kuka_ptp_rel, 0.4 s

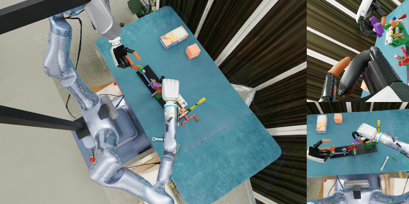R joints 25 -84 71 -109 140 13 117, 366 -5 300, -39 71 -58, 55 69 48, 14, tips -34 96 110, -57 110 137, -43 77 79, -57 76 66, -73 78 56. L joints -109 -42 66 -90 -44 -90 -67, 319 135 355, 76 -64 -12, -40 -32 -86, 30, tips 14 93 121, 35 124 141, 30 83 80, 44 81 69, 59 84 56. Camera 197 -224 1051, 12 20 -97, 87 -50 0

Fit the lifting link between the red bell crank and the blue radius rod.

R: GRIP(0.0)
L: PTP_REL {A1 2.22, A2 -4.94, A3 -4.17, A4 -8.17, A5 -8.98, A6 0.19, A7 -5.18}
L: GRIP(26.8)
